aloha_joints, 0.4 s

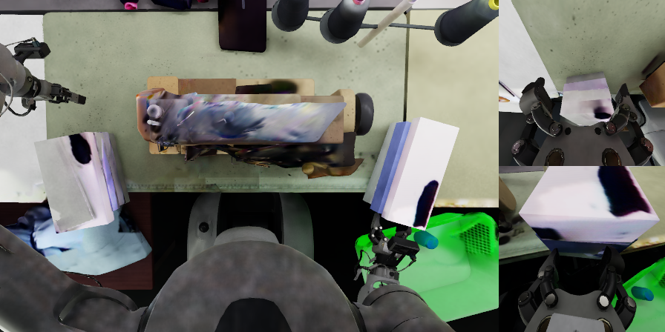R joints -165 -37 78 -110 -23 25 -68, 82 -412 76, 90 -25 -35, -27 -96 0, 77. L joints 157 50 -102 -53 -53 -17 -58, 421 519 131, -14 0 -99, 1 -100 0, 117. Camera 298 -2 938, -7 1 -100, -1 -100 -1
[2.739, 0.877, -1.773, -0.928, -0.920, -0.293, -1.010, 0.97, -2.873, -0.647, 1.369, -1.913, -0.394, 0.436, -1.178, 0.64]

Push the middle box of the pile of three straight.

[2.739, 0.877, -1.773, -0.928, -0.920, -0.293, -1.010, 0.98, -2.861, -0.652, 1.368, -1.923, -0.393, 0.445, -1.171, 0.65]
